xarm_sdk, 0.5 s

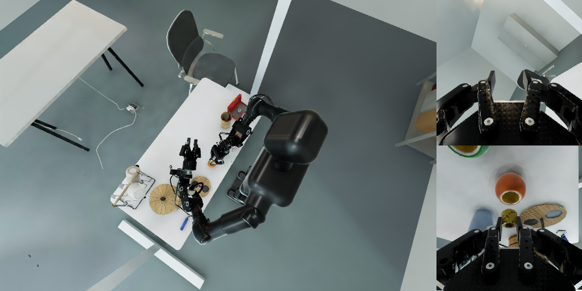R 320 62 108, 29 51 -81, -86 51 1, 25. L 434 68 377, 43 -88 20, -47 -41 -78, 48. Camera 147 261 1297, 16 -25 -95, -85 -53 0
right.set_servo_cartesian([320.1, 62.5, 107.8, 179.4, 35.8, -120.9])
right.set_gripper_position(245)
left.set_servo_cartesian([433.5, 67.8, 377.2, -75.7, -36.5, -162.3])
left.set_gripper_position(464)

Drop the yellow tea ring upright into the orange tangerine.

right.set_servo_cartesian([318.9, 66.6, 95.9, 180.1, 36.0, -120.0])
right.set_gripper_position(178)
left.set_servo_cartesian([433.5, 67.8, 377.3, -75.6, -36.5, -162.3])
left.set_gripper_position(468)
